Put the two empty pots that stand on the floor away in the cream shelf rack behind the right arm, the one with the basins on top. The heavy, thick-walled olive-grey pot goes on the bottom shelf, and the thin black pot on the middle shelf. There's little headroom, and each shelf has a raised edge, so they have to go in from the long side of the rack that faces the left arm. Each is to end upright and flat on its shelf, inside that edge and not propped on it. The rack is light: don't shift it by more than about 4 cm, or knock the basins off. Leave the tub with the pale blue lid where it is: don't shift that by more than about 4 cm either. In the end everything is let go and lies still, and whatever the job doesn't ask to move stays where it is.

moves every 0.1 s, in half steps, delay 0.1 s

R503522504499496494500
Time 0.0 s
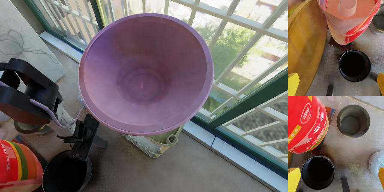C562 R362593284459591511522499597094 L371582212454588509520500598094

R504546507496494491500
R506566511495490487488
R510572510493488487489
R512560508494486491495
R513558506495486493488
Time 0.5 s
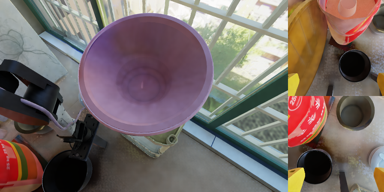C562 R363606286469595507518499598083 L371582212454588509520500598094

R513560506495486493488
R516568507494486491494
R511542506495490495500
R513544502495488497488
R511552502495488497489
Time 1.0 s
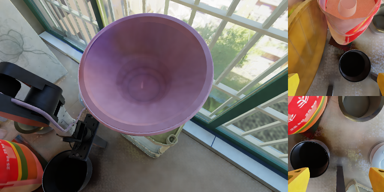C562 R366621288478598502512500599068 L371582212454588509520500598094

R517570503495488493495
R513544502497492496500
R512546498497492496495
R512554498497490496495
R520572496496490493500
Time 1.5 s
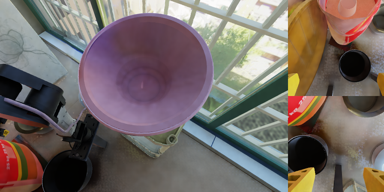C562 R369634288483599499506502600057 L371582212454588509520500598094

R514548497497492495500
R515550495497494495500
R513560491497494496500
R522578489498492490500
R516554491498494492500
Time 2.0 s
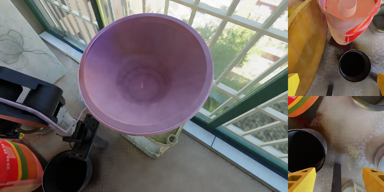C562 R373647287488599497501503600056 L371582212454588509520500598094

R518552488499494494500
R515558483499494496500
R526574476500492492500
R521554482500494492500
R521552482501494494500
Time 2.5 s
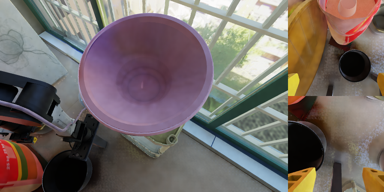C562 R378661285494600496497504600056 L371582212454588509520500598094

R518558478503494495500
R527572472502494491500
R523552481503498493500
R521550482505500495500
R520556478505500497500
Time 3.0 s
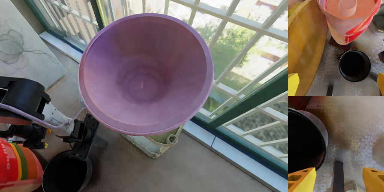C562 R382673280498600496491504599056 L371582212454588509520500598094

R529570472507500493500
R525548483505502493500
R525546481505504493500
R518550476505502497500
R526556475507500495500
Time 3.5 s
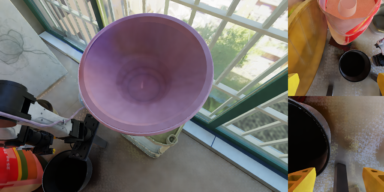C562 R386684275500600497487503599055 L371582212454588509520500598094

R527548480507502495500
R520536486505504497500
R514530489506504499500
R512524489504504499500
R511520492504504499500
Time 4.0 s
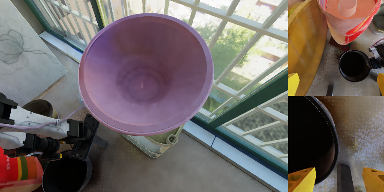C562 R391693271503600499484501599055 L371582212454588509520500598094

R509516494504504499500
R507516495504504501500
R505516495
R505516495
R505512495
